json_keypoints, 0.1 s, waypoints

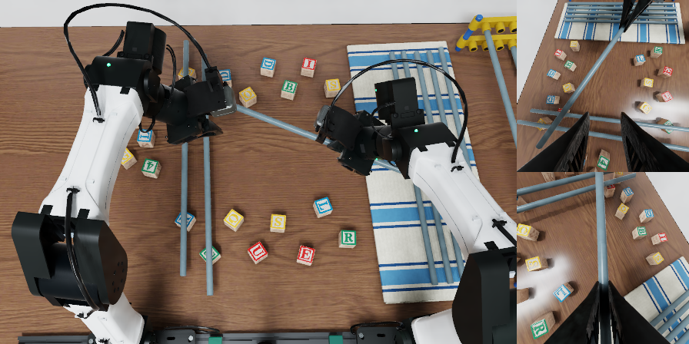R 368 -118 144, 35 47 -81, 90 -40 16, 12. L 384 107 213, 14 -59 -79, -99 -15 -6, 39. Camera 17 31 925, 35 0 -94, -1 -100 0
{"right": {"points": [326.1, -174.6, 241.0, 354.0, -111.6, 141.4, 382.7, -124.4, 146.5]}, "left": {"points": [367.8, 177.8, 307.8, 355.0, 102.4, 210.8, 413.2, 111.1, 214.2]}}

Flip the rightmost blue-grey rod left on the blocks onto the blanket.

{"right": {"points": [319.0, -189.2, 248.8, 362.0, -133.8, 150.9, 378.5, -144.8, 154.0]}, "left": {"points": [338.0, 198.9, 314.2, 334.0, 119.7, 219.3, 391.0, 138.6, 220.1]}}
